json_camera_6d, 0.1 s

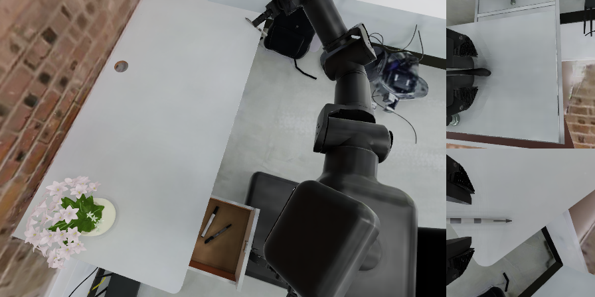R 162 -569 930, -35 -17 92, 74 -65 16, 45. L 115 440 869, -88 -37 29, -15 -37 -92, 9. Camera 778, 0 -29 -96
{"right": {"position": [0.162, -0.569, 0.930], "rotation": [-0.574, -0.736, -0.358, 0.740, -0.654, 0.157], "gripper": 0.045}, "left": {"position": [0.115, 0.440, 0.869], "rotation": [-0.444, 0.855, -0.270, -0.150, -0.368, -0.918], "gripper": 0.009}}

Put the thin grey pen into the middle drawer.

{"right": {"position": [0.158, -0.570, 0.944], "rotation": [-0.565, -0.740, -0.366, 0.741, -0.650, 0.171], "gripper": 0.046}, "left": {"position": [0.098, 0.434, 0.871], "rotation": [-0.444, 0.856, -0.264, -0.153, -0.363, -0.919], "gripper": 0.000}}
